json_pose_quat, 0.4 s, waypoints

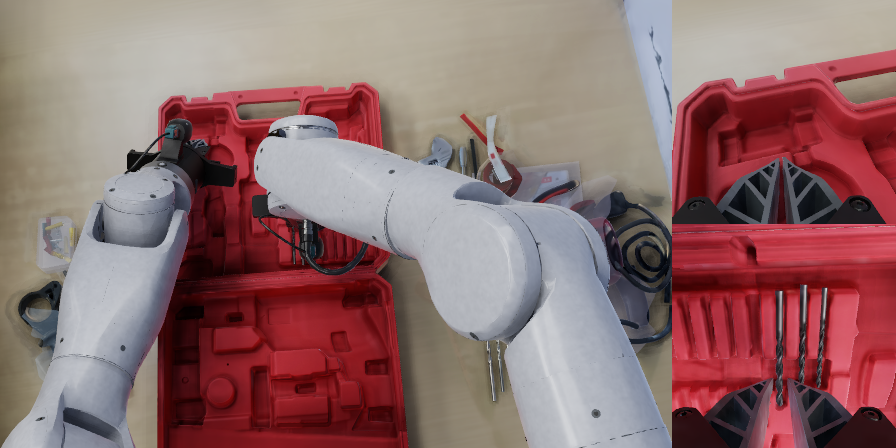R 525 -44 42, 16 -2 -99, 16 99 0, 9. L 665 88 32, 69 -25 -68, -34 -94 0, 2. Camera 110 4 1101, 36 -7 -93, -19 -98 0
{"right": {"position": [0.525, -0.044, 0.042], "rotation": [0.080, 0.080, 0.994, -0.004], "gripper": 0.009}, "left": {"position": [0.665, 0.088, 0.032], "rotation": [0.071, 0.901, -0.160, 0.396], "gripper": 0.002}}

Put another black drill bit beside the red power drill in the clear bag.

{"right": {"position": [0.526, -0.046, 0.036], "rotation": [0.080, 0.079, 0.994, -0.006]}, "left": {"position": [0.658, 0.094, 0.020], "rotation": [0.067, 0.907, -0.158, 0.385]}}
